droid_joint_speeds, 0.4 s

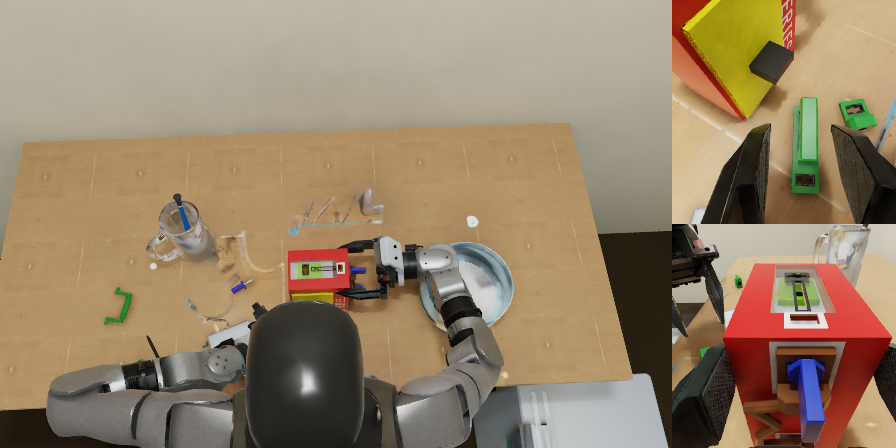R joints -33 -34 27 33 37 -18 78, 259 -47 116, 0 99 -12, 100 0 -2, 72. L joints -26 77 -68 -49 -49 20 18, 157 42 80, 41 -64 -65, -85 -52 -2, 35. Camera -42 -15 1046, 39 -3 -92, -4 -100 1

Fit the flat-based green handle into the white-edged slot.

[0.00, 0.00, 0.00, 0.00, 0.00, 0.00, 0.00, 0.61, 0.01, -0.02, -0.03, 0.05, 0.04, -0.04, -0.02, 0.57]
